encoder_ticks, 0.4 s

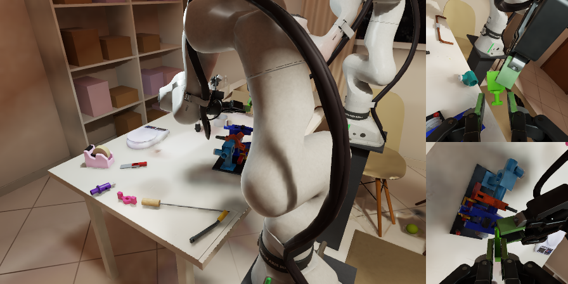R joints 48 -7 7 -139 -6 159 -71, 337 -8 265, 30 33 -90, 66 61 44, 8. L joints -18 25 -10 -113 -69 95 110, 355 17 237, -63 -74 -23, -74 47 49, 30. Camera -104 936 642, 49 -73 -48, -83 -55 -1
2591,1972,2132,462,1974,3852,1245,8,1840,2336,1932,759,1266,3127,3303,30

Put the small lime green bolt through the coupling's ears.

2591,1972,2132,462,1974,3852,1245,0,1864,2343,1949,781,1288,3087,3293,30
